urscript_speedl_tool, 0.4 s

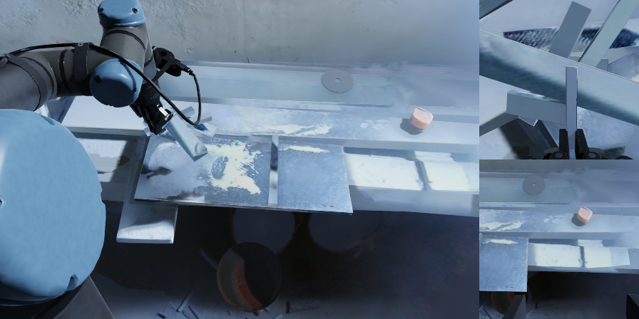R 372 341 288, 4 88 47, 100 -1 -6, 88. L -222 659 511, -2 100 -3, 83 -1 -55, 9. Camera 762, -2 85 53, 100 2 0

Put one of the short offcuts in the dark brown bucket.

speedl(in_tool([0.000, 0.000, 0.000, 0.00, 0.00, 0.00]), a=5) # right
rq_move(0) # right
speedl(in_tool([-0.001, -0.001, -0.053, 0.00, 0.00, 0.00]), a=5) # left
rq_move(254) # left
